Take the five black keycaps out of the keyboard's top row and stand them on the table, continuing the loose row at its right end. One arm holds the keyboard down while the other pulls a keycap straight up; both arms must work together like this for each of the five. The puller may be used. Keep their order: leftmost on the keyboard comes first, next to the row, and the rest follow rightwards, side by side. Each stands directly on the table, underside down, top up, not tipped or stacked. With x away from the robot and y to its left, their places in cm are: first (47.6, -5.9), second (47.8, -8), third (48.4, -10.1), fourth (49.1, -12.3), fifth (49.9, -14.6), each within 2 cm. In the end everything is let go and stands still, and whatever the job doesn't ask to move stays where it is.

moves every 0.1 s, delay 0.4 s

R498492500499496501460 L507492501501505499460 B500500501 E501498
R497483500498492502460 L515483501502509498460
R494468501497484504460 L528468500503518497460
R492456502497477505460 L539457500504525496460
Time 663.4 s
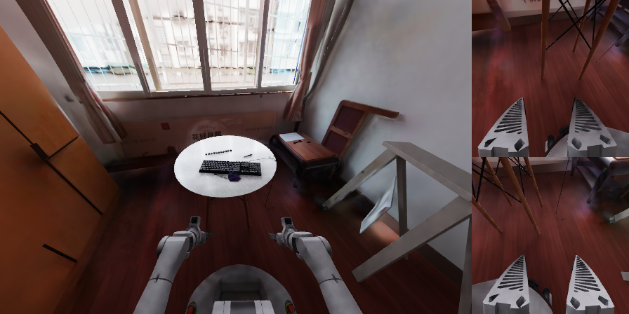C535 R568713349505588547600497495119e555606230 L448711350499586551600500500119e437606231 E500536

R496449503498475502460 L539451501505527497460
R498450502498475500480 L537452501505527497460
R497450502498475499494 L538451502505527496473
R499450503498476498500 L538450504506527496494
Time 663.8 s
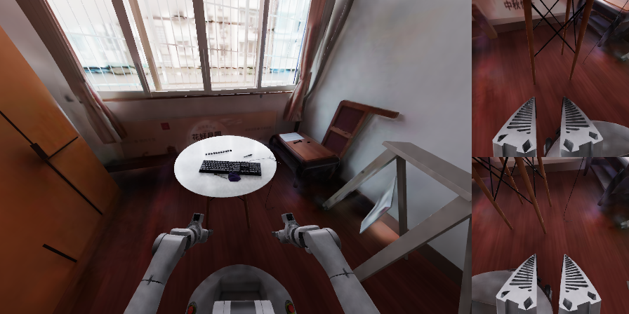C535 R565704349492589544599503512053e565606232 L458700352513583553598496481055e430604231 E500536

R498450503499476496500 L539448506506527496500
R499449504499476495500 L539448506506527497500
R499448505499475493500 L539447508507527497500
R501447507500476492500 L540446508507527496500
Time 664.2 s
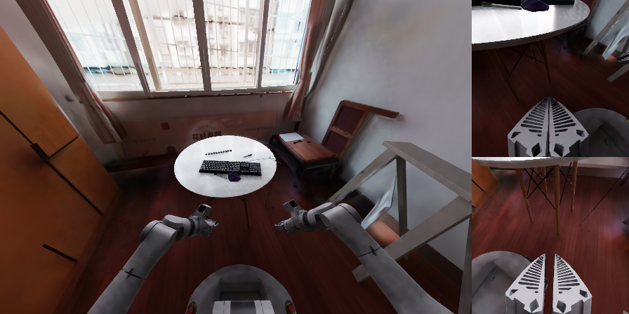C535 R560684350475590535589506546021e590602240 L476681352539578549583493445000e413597237 E500536

R501445509500476490500 L538447509507526495500
R499444511499476489500 L538446510507526495500
R502444518501480489500 L534451510506524496500
R501446521502483491500 L530455511506520497500
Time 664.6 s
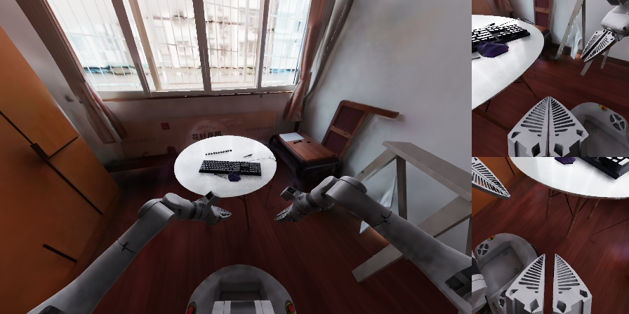C535 R556665349470593522567504574021e609588256 L495660352561572534555493417000e403589252 E500536

R499462516502488494500e506460534 L520469509505513498500
R499473514502492496500e504468524 L513479507503508498500
R502482513503497498500 L506491503501504499500e498489513
R500491508 L503496502e496491507
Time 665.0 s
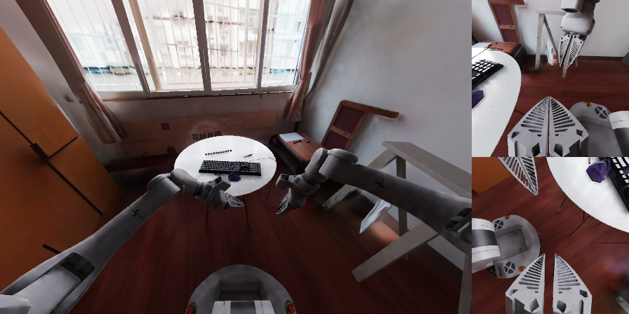C535 R553647348479597509540501592021e617571275 L511642353574566514521497402000e401581270 E500536

R500499502 L497499504
L499500501
hold
hold
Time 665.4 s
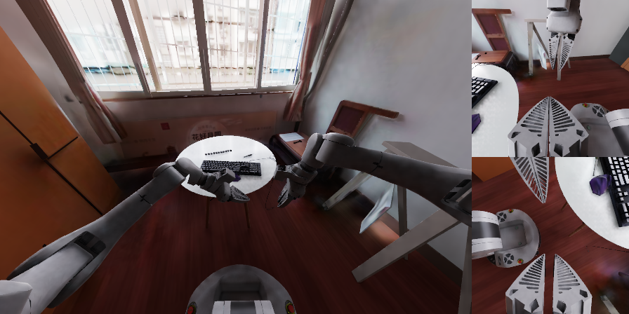C535 R553639351483598508531498595021e619561284 L516634354577563508511499401000e402577278 E500536

Re504485505
Re508471508
R504493508e509464509
R504494509e508462509
R505493511e507458509
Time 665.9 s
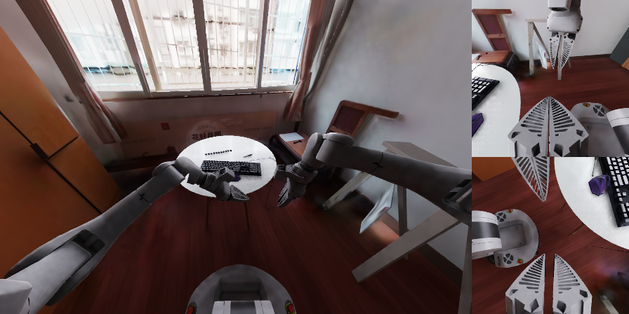C535 R552640351482598507531498595021e619560284 L515634355577564508511500401000e402576278 E500536

R505491513503502499500e506455508
R504491514503502500500e505451508
R503495507e504446508
R503499502e502438508
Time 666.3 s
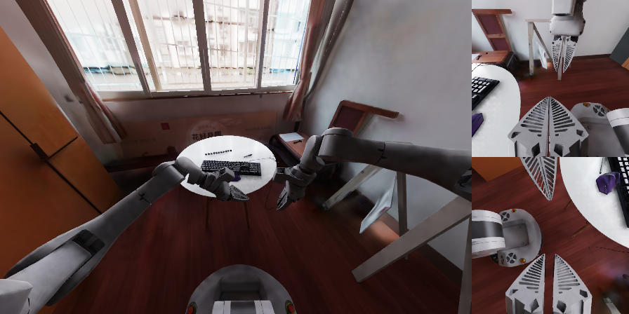C535 R552641348482598505529500596021e622550286 L515634355577564508511500401000e402576278 E500536

R504497504e500430510
R507496505501503500500e497423510
R510496506502504499500e495416510
R514495508502506499500e491410510
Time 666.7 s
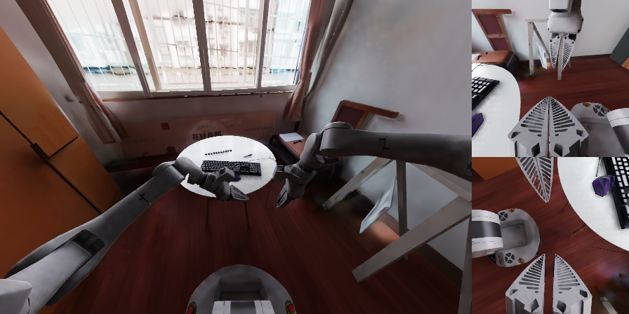C535 R551639350483598507528499596021e622541289 L515634355577564508511500401000e402576278 E500536

R518494510503507499500e488404510
R523494512503508498500e488408507
R528493515504510498500e490417504
R533491519504511497500e492427500
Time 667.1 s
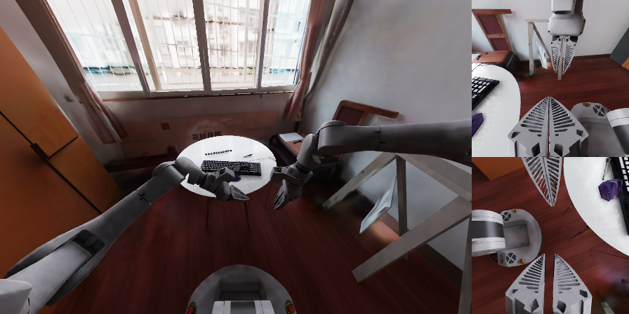C535 R547640349481598504524500597021e621533292 L515634355577564508511500401000e402576278 E500536

R536491521505512497500e495437497
R536490523505512497500e497447494
R534490522505512497500
R530490521505511498500
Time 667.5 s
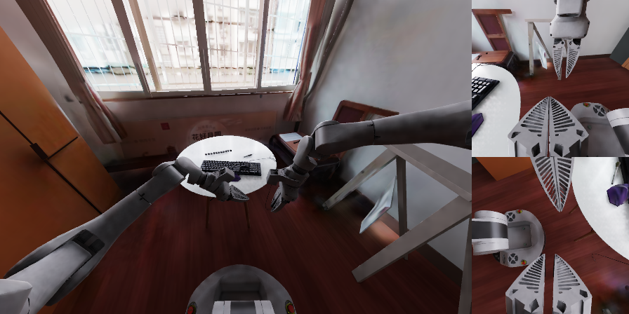C535 R544641346480598502520502598021e619524295 L515634355577564508511500401000e402576278 E500536

R527495513503510498500e502476492
R526497510502509498500e501478493
R525495514503509498500
R526496512503510499500
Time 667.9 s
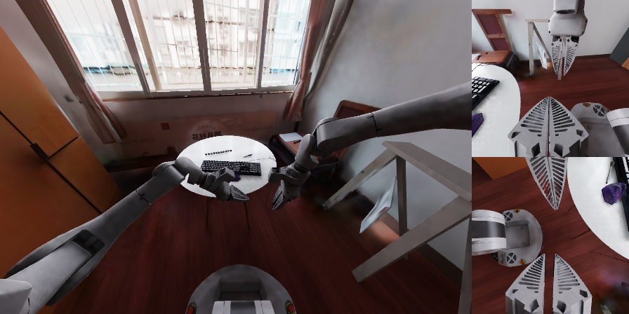C535 R546640349481598504522500597021e617515296 L515634355577564508511500401000e402576278 E500536

R525496511503510499500
R521498507501508499500
R517500502500505498500
R513502499500503498500
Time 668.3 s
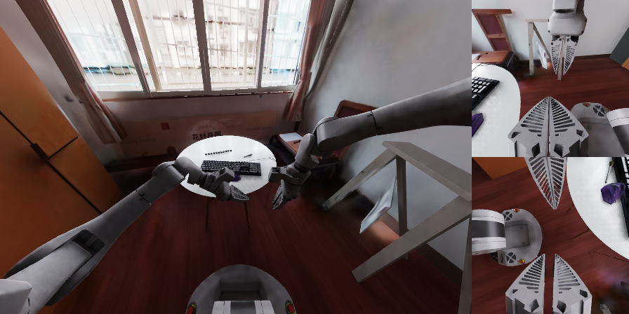C535 R547639349481598505523499597021e617513296 L515634355577564508511500401000e402576278 E500536

R508502498
R505502498
R503501499
R503501499
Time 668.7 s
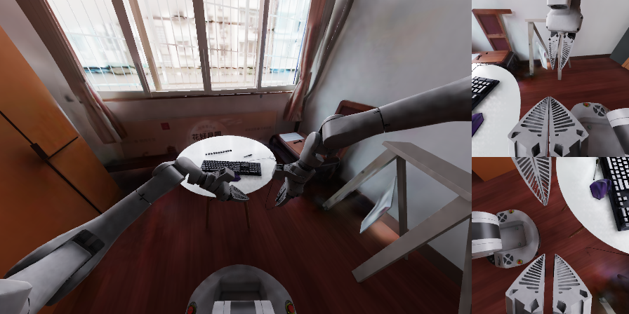C535 R551638352482598508529497596021e618510294 L515634355577564508511500401000e402576278 E500536

R502501500
hold
hold
hold
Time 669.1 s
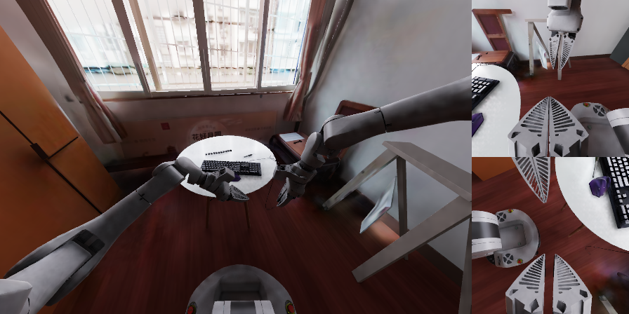C535 R552638352483598508530497595021e618510294 L515634355577564508511500401000e402576278 E500536

B505500503
B510499506
B515499508
B519499509
B521499509
B522498509
B522498509
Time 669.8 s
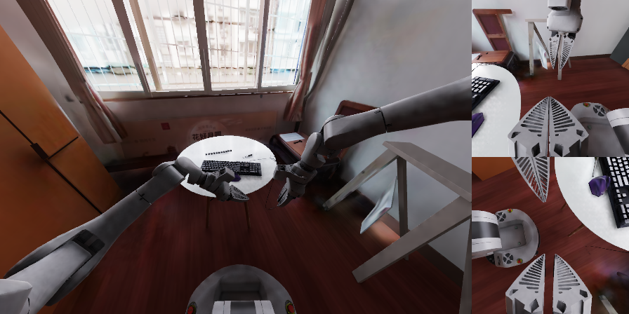C535 R552638352483598508530497595021e618509295 L515634355577564508511500401000e402576278 E500536

B522498509
B522498509
B522497509
B522497509
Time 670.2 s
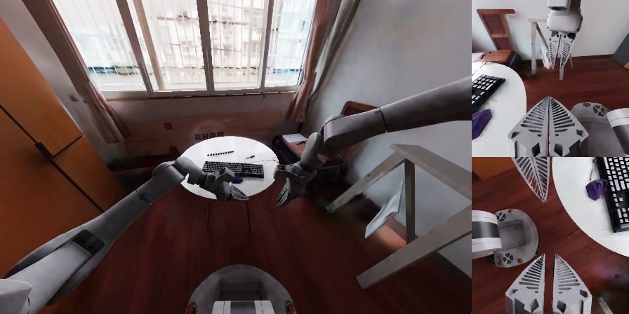C536 R551642348483598508530497595021e617513291 L514638351577564509511500401000e401579274 E500536

B522497509
B522497509
B522497509
B522497510
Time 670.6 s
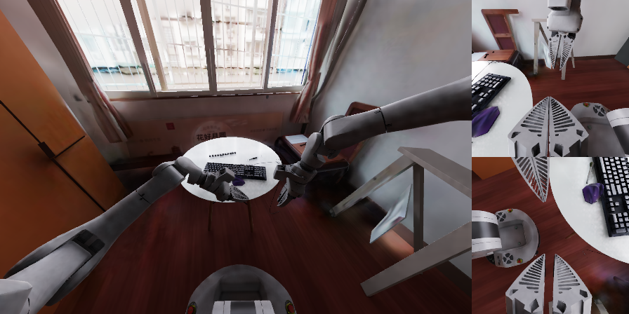C535 R555642352483598508528497596021e621513296 L518638354577564510513500401000e406579275 E500536

B522497510
B522497509
B522497509
B522497509
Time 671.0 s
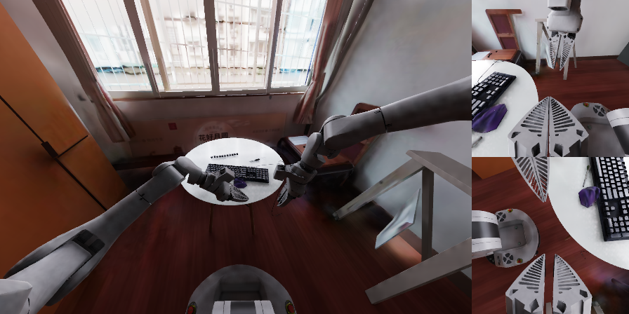C536 R552640349483598508530497595021e617511292 L514636352577564508511500401000e401577275 E500536

B522497509
B522497509
B521498509
B521498510
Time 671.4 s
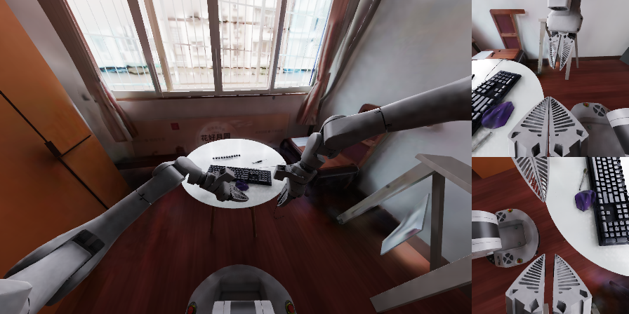C535 R555638351483598508530497595021e620509294 L517634354577564508511500401000e404576278 E500536

B521498510
B522498510
B522498509
B522498509
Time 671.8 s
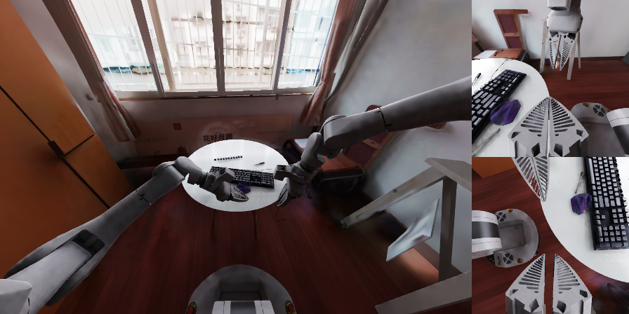C535 R550643352483598508529497596021e616514295 L513639355577564509512500401000e400581278 E500536

B522498509
B522499509
B522499509
B522499509
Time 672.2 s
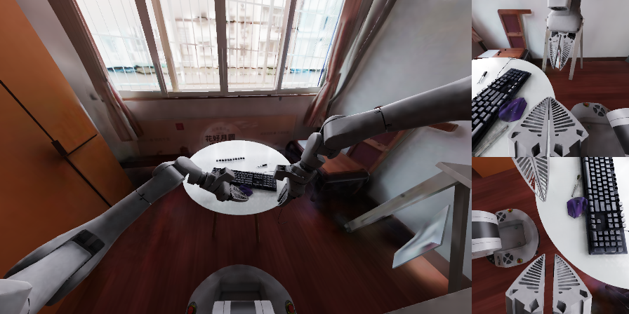C534 R552638352483598508529497596021e618509295 L515634355577564509512500401000e402576277 E500536

B522500509
B522500509
B522500509
B522500510
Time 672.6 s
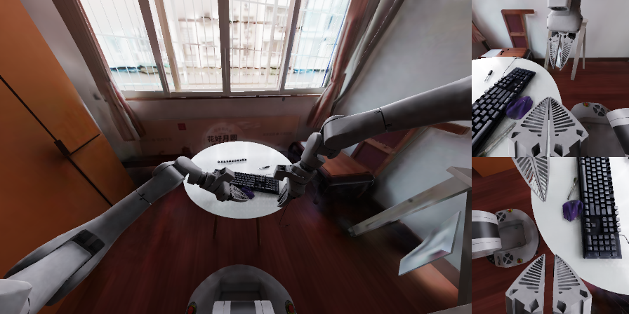C535 R553640354483598508530497595021e618511297 L515635356577564509512500401000e402577279 E500536

B522500510
B522500509
B522500509
B522500509
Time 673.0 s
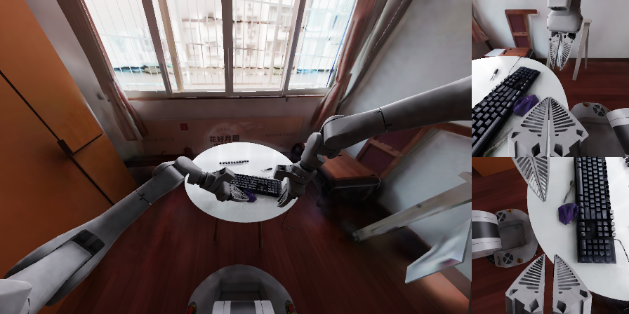C536 R553642353483598508530497595021e619513295 L516638355577564509511500401000e403580278 E500536

B522500509
B522500509
B522500509
B522500510
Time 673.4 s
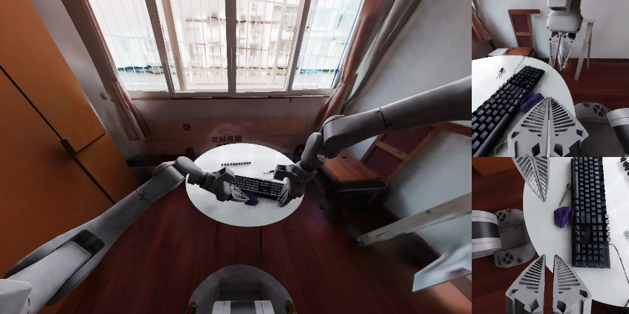C535 R555639352483598508530497595021e621510295 L517634354577564509512500401000e405576277 E500536

B523500510
B523500510
B523500509
B522500509
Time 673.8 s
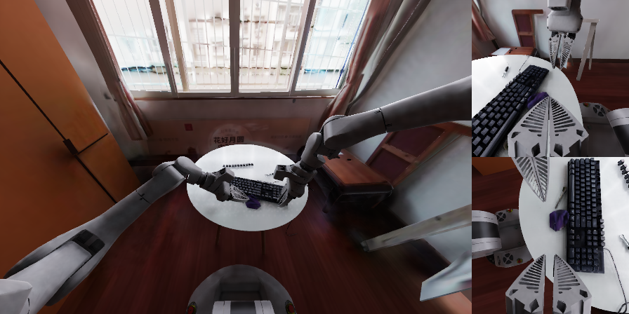C535 R553641351483598508529497596021e619512294 L516636353577564509512500401000e403578276 E500536

B522500509
B522500509
B522500509
B522500509
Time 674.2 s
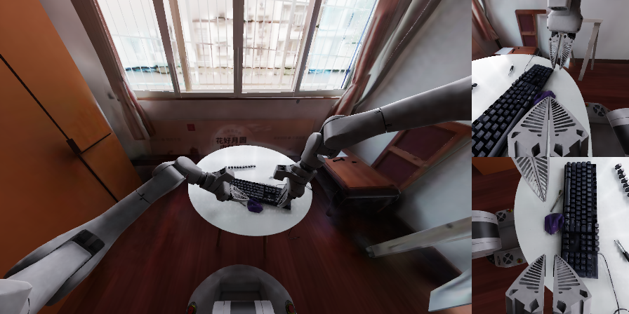C535 R554635352483598508530497595021e619506294 L516631354577564508511500401000e403573278 E500536

B522500509
B522500509
B522500510
B523500510
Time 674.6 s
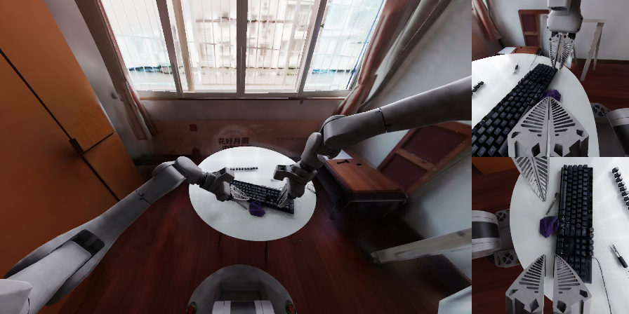C535 R551640352483598508529497596021e617511295 L514636354577564509512500401000e401578277 E500536

B523500509
B523500509
B523500509
B522500509
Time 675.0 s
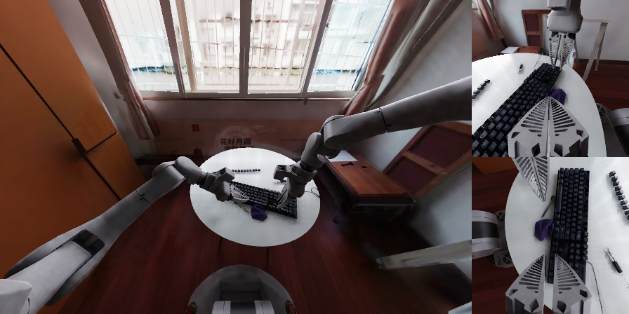C535 R553640353483598508529497596021e618511296 L515636356577564509512500401000e403578278 E500536

B522500509
B522500509
B522500510
B522500510
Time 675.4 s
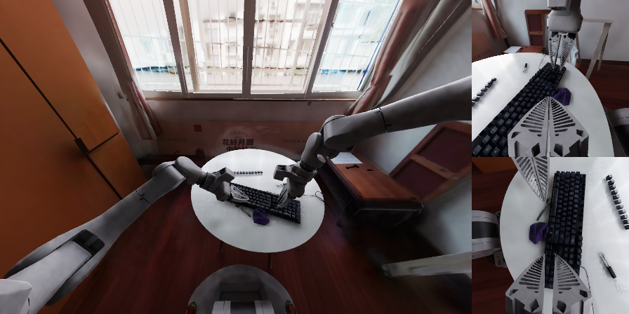C535 R555638352483598508529497596021e621509296 L517634355577564510513500401000e405576276 E500536

B522500509
B522500509
B522500509
B522500509
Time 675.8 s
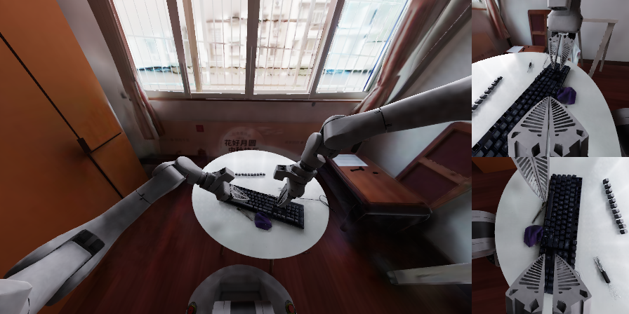C535 R551635352483598508529497596021e617506295 L513631354577564509512500401000e401573276 E500536

B523500509
B523500509
B523500509
B523500510
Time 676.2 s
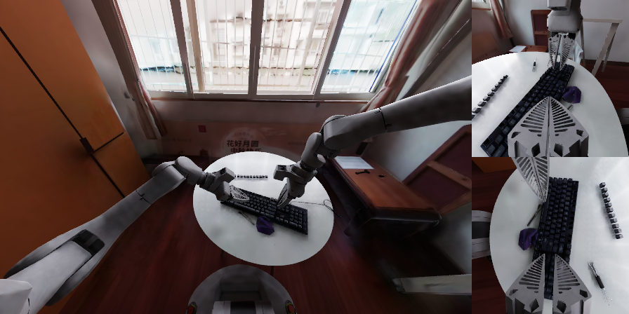C536 R553641351483598508530497595021e618512293 L516637353577564509511500401000e403578276 E500536

B522500509
B522500509
B522500509
B517500507
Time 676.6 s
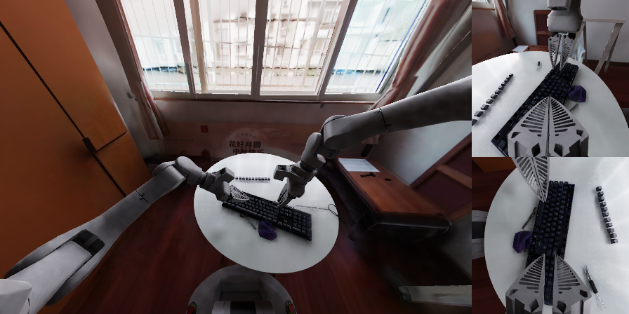C535 R550641351483598508530497595021e615512293 L512637354577564508511500401000e399579277 E500536

B512500504
B508500502
hold
hold
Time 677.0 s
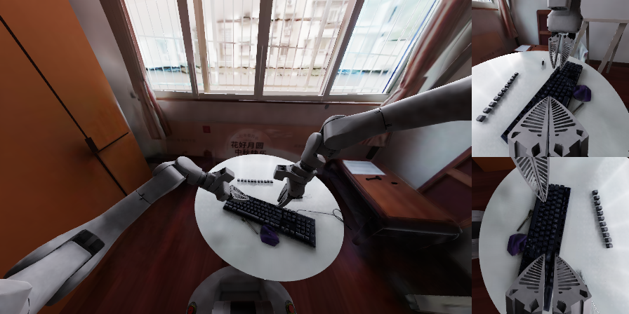C535 R551641350483598508529497596021e617512293 L513636352577564510513500401000e401578274 E500536

hold
hold
hold
R501504501499502499500 L501503501
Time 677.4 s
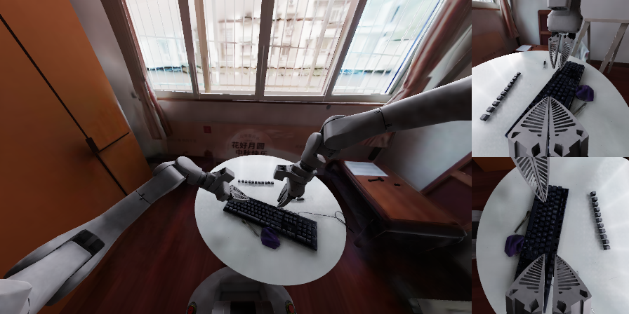C535 R551641351483598508530497595021e616512294 L513637354577564509512500401000e400578276 E500536

R502507502498504497500 L501506501
R502514505497507492500 L502511503
R503520506496509489500 L503515505e502497506
R505521504495508490500 L504517505e502496508
R504519504496507491500 L501515508501501500500
R501511502498504493500 L501513506
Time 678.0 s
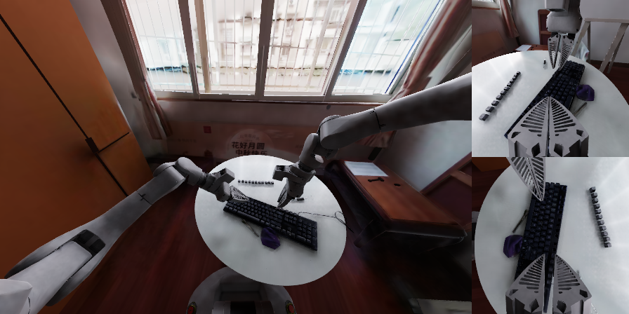C534 R551640351487599507534498594021e614510296 L513635353577564509512500401000e401575275 E500536

R500504498498502496500 L502511505
R500503500 L502508503
R500504503 L502505502
R499503502 L501502501
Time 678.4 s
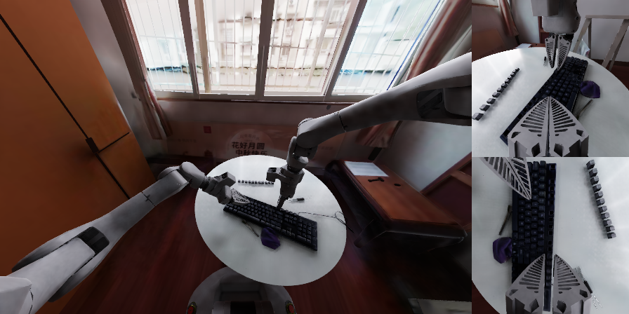C534 R553647353500600503544497590021e603513306 L514642354577564509511500401000e402575277 E500536

R498500501
R498499501
R498499501
R498500501
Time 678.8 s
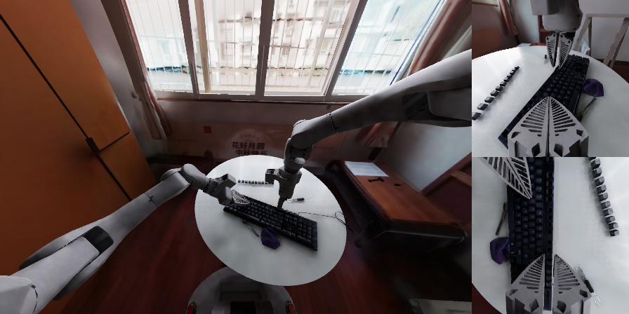C534 R554649353503600501546497589021e600514308 L515645355577563508511500401000e403576278 E500536

R498500501
R498499501
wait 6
L501502500
L500502500
L500500500
hold
L500505500
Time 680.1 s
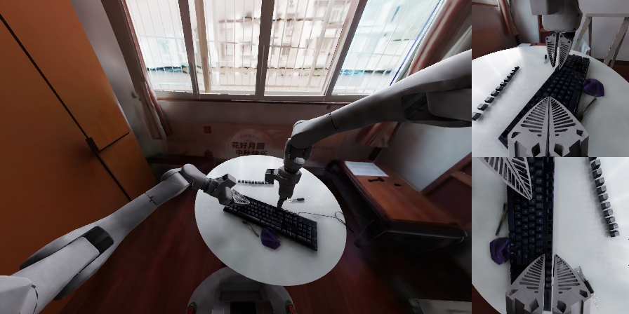C534 R553649353503600501546498589021e600514308 L515645355577563509511500401000e403576278 E500536

L500507500
L500506500
L498505500
L497505500
L497505500
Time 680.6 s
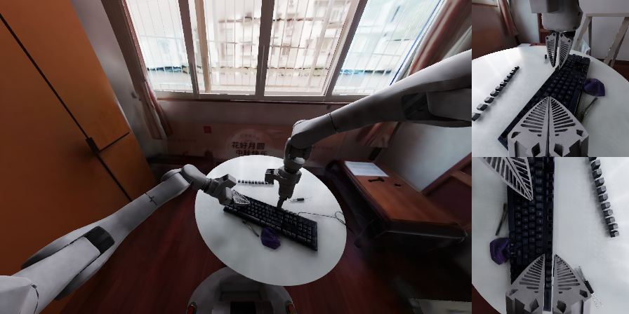C534 R553648353503600501545498589021e600514308 L515646356577563509511501401000e404576278 E500536

L497505500
L497504500
L497504500
L497504500
L497504500
L497504500
L497504500
L497504500
R501501500 L497504500
R502501500 L497504500
R502501500 L497504500
R502502500 L497504500
R502504500 L497504500
R502504499 L497504500
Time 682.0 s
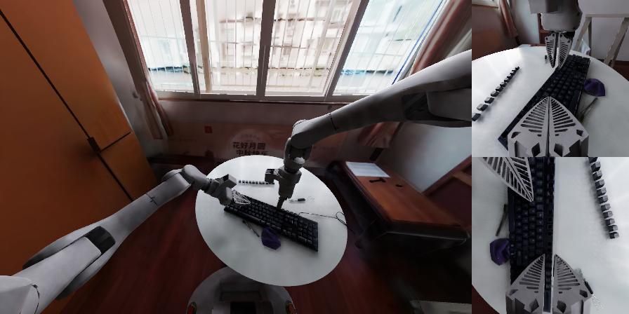C534 R553648353503600501545497589021e600514308 L516646356577563508510501401000e404576278 E500536

R502504499 L497504500
R502504499 L497504500
R502505499 L497503500
R503505500 L497503500
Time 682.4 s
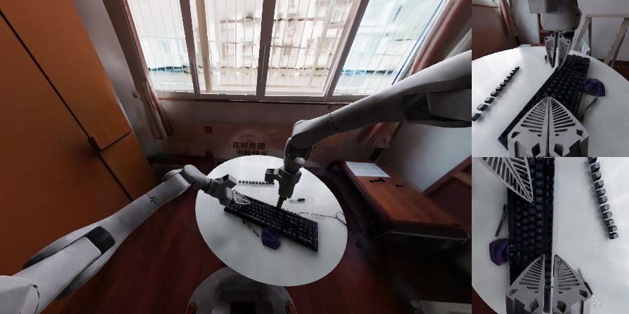C534 R553649354502600502545497589021e600514308 L516646356577563508510501401000e404576278 E500536

R503505500 L497504500
R503504500 L497504499
R503504500 L497504500
R503505500 L497504500
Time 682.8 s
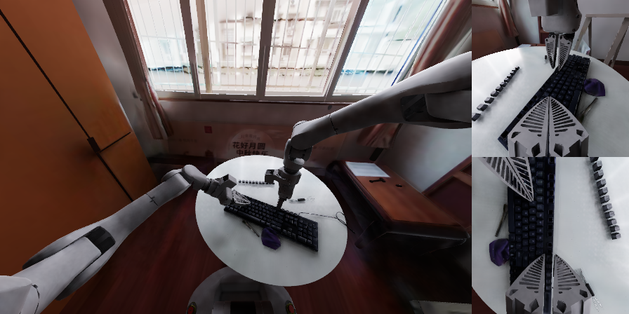C534 R553650353502600501545498589021e600515308 L516646356577563508510501401000e404576278 E500536

R503505500 L497505500
R503505500 L497505500
R503504500 L497505500
R503503500 L497505500
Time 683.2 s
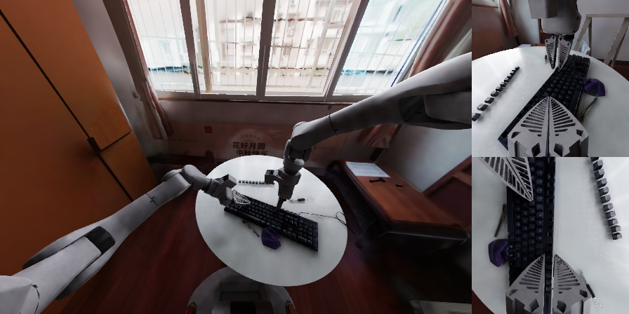C534 R553650353502600501545498589021e600515308 L516646356577563509510501401000e404576278 E500536

R503502501 L497504500
R503502500 L497504500
R503502500 L497504500
R502502500 L497504499
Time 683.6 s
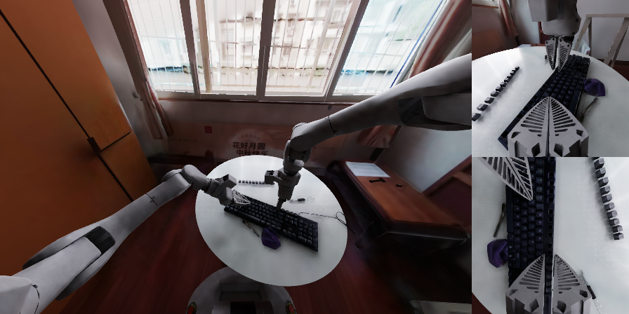C534 R553651353502600501545498589021e600516309 L516646356577563508510501401000e404576278 E500536

L497504499
L497504500
L497505500
L497505500
R500500498500500500486 L497505500
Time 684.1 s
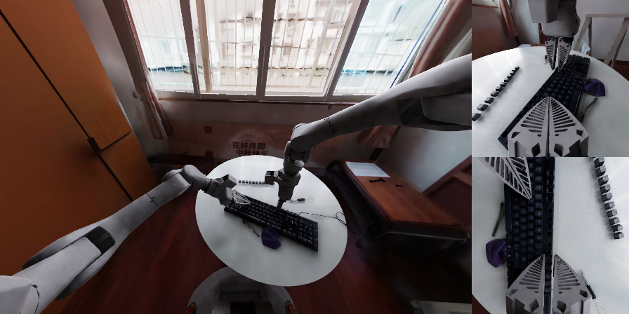C534 R554652353503600501546498589021e600516309 L516646356577563509510501401000e404576278 E500536

R499500497500500500486 L497505500
R500499499501500500493 L497504499
R500499499500500500494 L497504499
R500498499500501500494 L497505500
R500496500 L497505500
R500492500 L497505499
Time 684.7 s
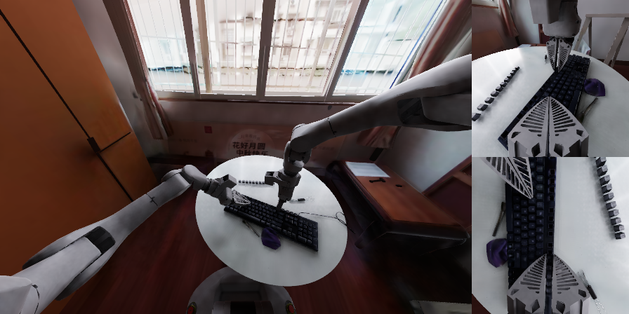C534 R553652353503600502545497589014e600516309 L516646356577563509510501401000e404576278 E500536

R500489500 L497505499
R500487500 L497505500
R500486499 L497505500
R503488509500497500490 L497505499
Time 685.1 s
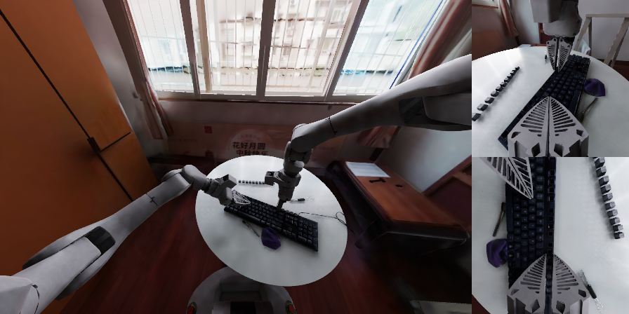C534 R553651353503600502545497589014e601516308 L516646356577563509510501401000e404576278 E500536

R506491521500495500490 L497505499
R512495545502491499490 L497505499
R515498561503487499490 L497505499
R513502566503486500490 L497505500
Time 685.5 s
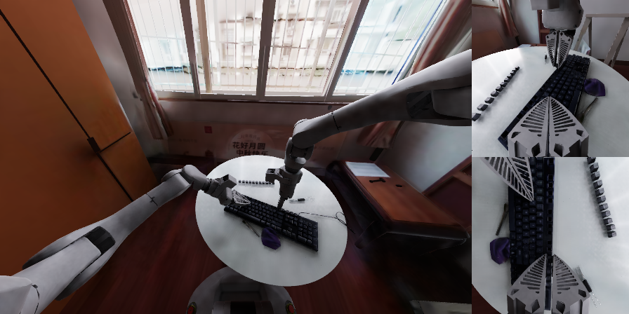C534 R554647354503600502545496589014e601513308 L516646356577563509510501401000e404576278 E500536

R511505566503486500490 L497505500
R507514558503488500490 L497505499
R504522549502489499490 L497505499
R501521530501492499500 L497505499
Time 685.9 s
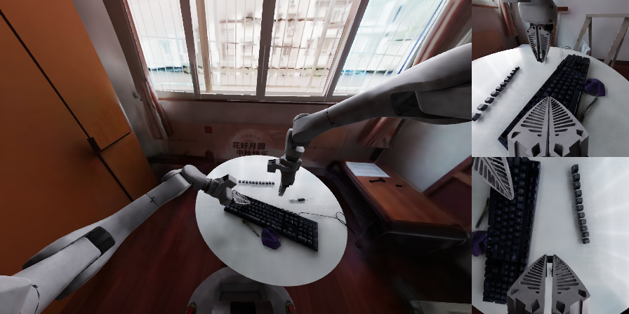C534 R560645374504600507531492595014e596514311 L516646356577563509510501401000e404576278 E500536

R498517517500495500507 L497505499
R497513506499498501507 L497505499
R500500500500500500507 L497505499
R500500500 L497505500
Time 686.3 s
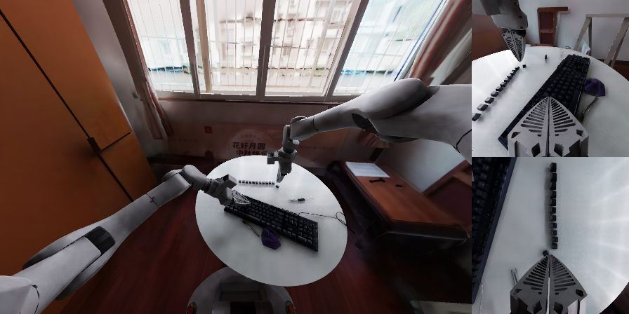C534 R563649398504599512514487598000e587525315 L516646356577563509510501401000e404576278 E500536

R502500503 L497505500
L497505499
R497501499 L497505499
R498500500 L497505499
